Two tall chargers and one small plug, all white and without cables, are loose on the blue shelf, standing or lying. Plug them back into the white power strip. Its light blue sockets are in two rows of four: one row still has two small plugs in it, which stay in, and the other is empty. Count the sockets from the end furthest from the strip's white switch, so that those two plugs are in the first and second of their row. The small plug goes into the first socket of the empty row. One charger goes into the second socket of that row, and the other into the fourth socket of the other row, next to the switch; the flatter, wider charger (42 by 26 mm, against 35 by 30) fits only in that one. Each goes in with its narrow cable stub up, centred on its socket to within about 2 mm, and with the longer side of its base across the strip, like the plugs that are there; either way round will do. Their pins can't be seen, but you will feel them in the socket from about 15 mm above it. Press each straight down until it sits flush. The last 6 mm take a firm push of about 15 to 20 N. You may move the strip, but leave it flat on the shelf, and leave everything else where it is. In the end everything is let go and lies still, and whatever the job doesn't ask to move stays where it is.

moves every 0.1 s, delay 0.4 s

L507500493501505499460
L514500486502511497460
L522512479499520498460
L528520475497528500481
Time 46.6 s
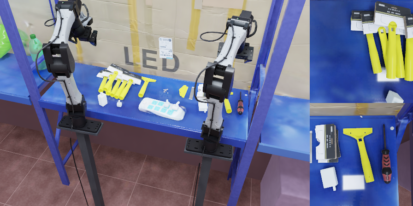C541 R586674523512588546597500474098 L413675565511589543597500476098

L534531473495536502490
L535537473493540504500
L533540473494541507500
L530540475496541510500
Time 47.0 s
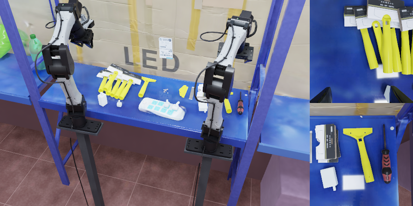C541 R586674523512588546597500474098 L417679560517591539593498464041

L530543475495541510500
L530547477494541511500
L529547478495540511500
L529548478496540511500
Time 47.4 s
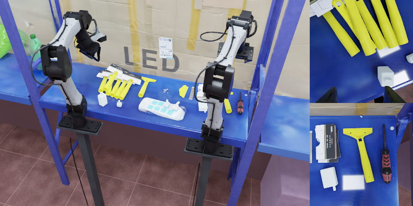C541 R586674523512588546597500474098 L429696550522596517568497427041

L528547478499540511500
L528546478500539511500
L526544480502536510500
L524542483503533510500
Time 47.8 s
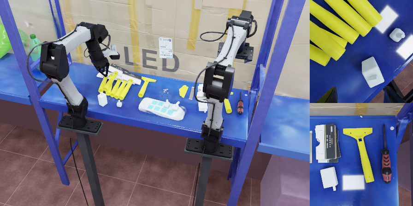C541 R586674523512588546597500474098 L438710542516599502536496407041

L519536488503527508500
L516532492503522506500
L510525496503515504500
L505520498502510503500
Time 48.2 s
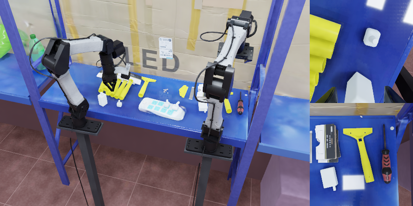C541 R586674523512588546597500474098 L448724533505600496496496400041

L502511500502506502500
L500506500501504502500
L498503499
L496503497
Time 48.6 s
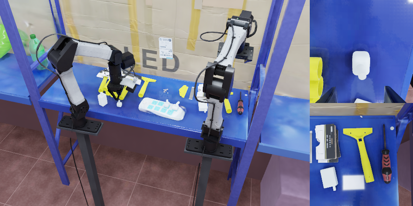C541 R586674523512588546597500474098 L453733530500600498478498403041

L496503497
L495503496498501502500
L495502496498501502500
L495502496498501502500
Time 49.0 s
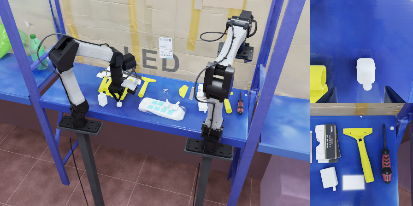C541 R586674523512588546597500474098 L454734531500600500476500403041

L496502496498501502500
L496502496498501502500
L496502496498501502500
L496502495498501503500
L496502495498501503500
L495506495498500502500
L494510494498500502500
L494517493
L496521494
L499521497
L501520498
L502514500
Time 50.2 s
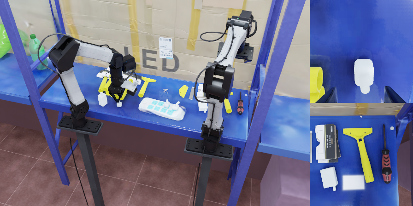C541 R586674523512588546597500474098 L452737530499600499475499403041

L502511500
L502506499500499500467
L500504499499499501467
L499502498499499501484
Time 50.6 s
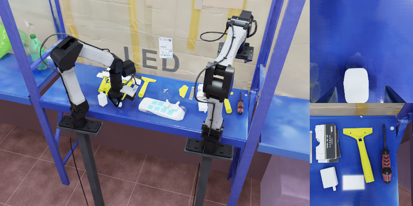C541 R586674523512588546597500474098 L452743529498600499475499403041

L499502497499499501490
L499502497499499501490
L498502497499499501490
L502486498500497500490
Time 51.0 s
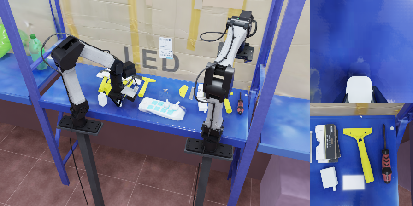C541 R586674523512588546597500474098 L452744529499600500475500403019

L505470500501494498490
L517462496500486499490
L527460492499479501490
L538467484497470503490
L542475480495461505490
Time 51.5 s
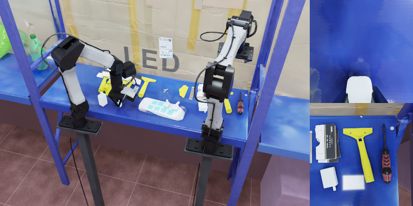C541 R586674523512588546597500474098 L453743529499600500476499403019

L546481479495455505490
L548483481496451504490
L550485482497449503490
L550488482497448503490
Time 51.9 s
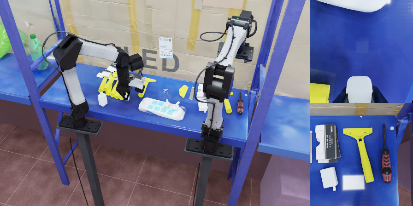C541 R586674523512588546597500474098 L467731527502600501494501400019

L551491481498448503490
L550493482498448504490
L547496483498451504490
L542498485498453504490
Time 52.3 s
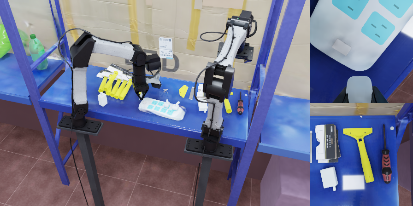C541 R586674523512588546597500474098 L486727522502600500535499406019

L534500486497458504490
L528501487497462505490
L521504489498468505490
L515508490498473506490
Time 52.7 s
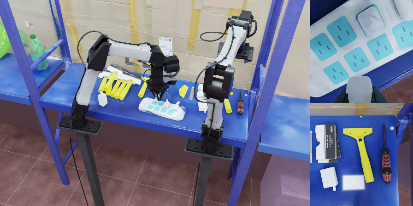C541 R586674523512588546597500474098 L506726517503600500572498430019

L504513493498481505490
L498516496499488504490
L494514498499494504490
L495512498499499504490
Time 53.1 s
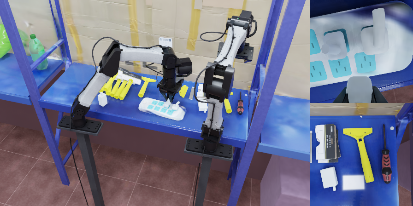C541 R586674523512588546597500474098 L518727514504600499590496457019

L497507499
L497506499
L497506499
L497506499
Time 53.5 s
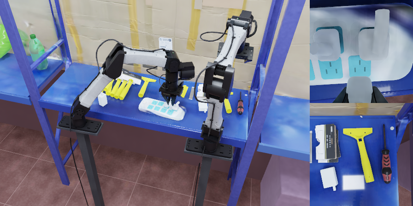C541 R586674523512588546597500474098 L517730513501600499593498462019

L497506499
L497506499
L497506499
L497504499
L497502499
L497502499
L497502499
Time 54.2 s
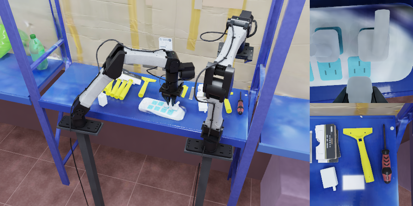C541 R586674523512588546597500474098 L517731513501600498593499462019

L497502499
L497502499
L497502499
L497502499
L497502499
L497501499
L498500499
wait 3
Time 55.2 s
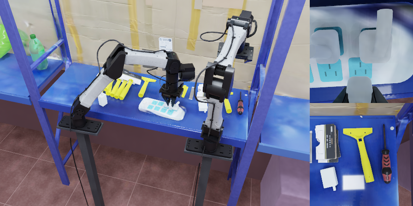C541 R586674523512588546597500474098 L517732513499600498593500462019

hold
hold
hold
hold
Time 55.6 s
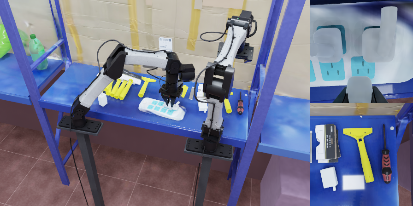C541 R586674523512588546597500474098 L516732513499600498593500462019

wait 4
L500501499
L500502498
L500504497
L500506496
L500507498
L500508499
L500507500
L500507500
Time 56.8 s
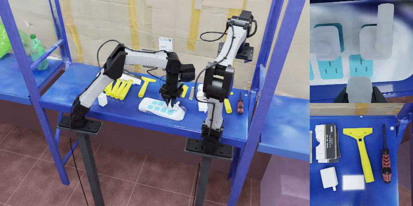C541 R586674523512588546597500474098 L517732512499600498592500461020

L499506500
L499506500
L499506500
L499505501
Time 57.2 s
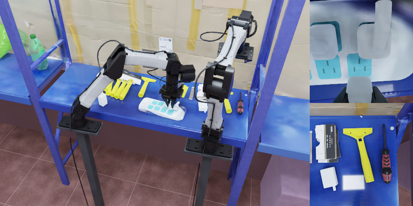C541 R586674523512588546597500474098 L517732512499600498592500461020

L499505500
L499505500
L499505500
L499505500
L499505500
L499505500
L499505500
L499505500
L500503500
L501502501
hold
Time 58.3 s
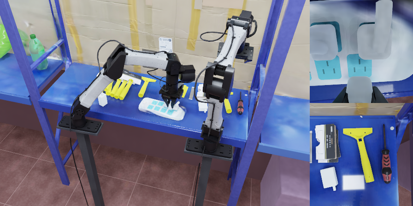C541 R586674523512588546597500474098 L517733512499600498592500461020

hold
hold
hold
hold
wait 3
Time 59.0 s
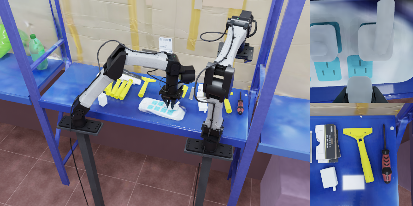C541 R586674523512588546597500474098 L517733512499600498592500461020

hold
hold
L500501500
L500503500
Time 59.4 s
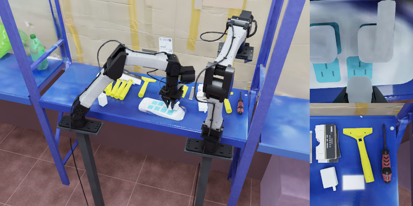C541 R586674523512588546597500474098 L517734512499600498592500462020

L500506500
L500508500
L501512500501499500490
L500516501501498502490
L495524499500498506490
L490534498499498509490
L485545497498498512490
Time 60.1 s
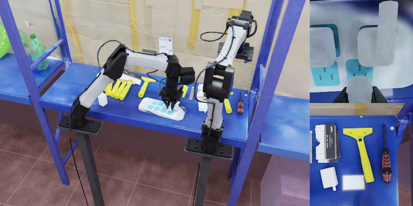C541 R586674523512588546597500474098 L517736512499600499593500463020

L480554496498499516490
L474563495497499519490
L468571494496498522490
L462580493495499525490
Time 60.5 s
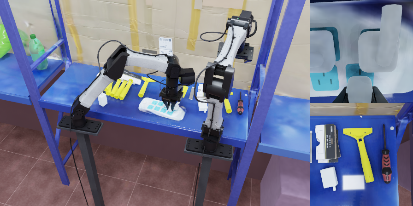C541 R586674523512588546597500474098 L517737512499600499593501463019

L457588491495499527490
L450593490494499530490
L500500500500500500490
L500500500500500500490
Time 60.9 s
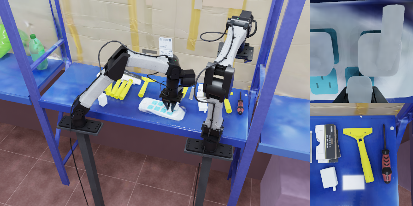C541 R586674523512588546597500474098 L517739512497600500593503463019

L502498500
hold
L501500500499500501514
L501500500499500501513
L501500500499500501510
L501498500
L501497500
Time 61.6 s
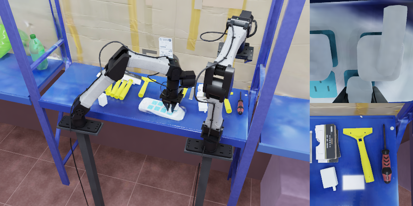C541 R586674523512588546597500474098 L517739512497600500593503463021

L501497501
L501476502501500498500
L500455504501499496500
L482448508501500498525
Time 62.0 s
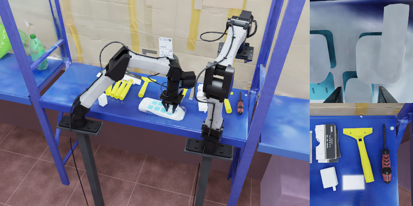C541 R586674523512588546597500474098 L517740511496600499593503463031

L463447511500501500525
L442450517500503499514
L433454520501505497500
L428462521501508496500
L431469520501510494500
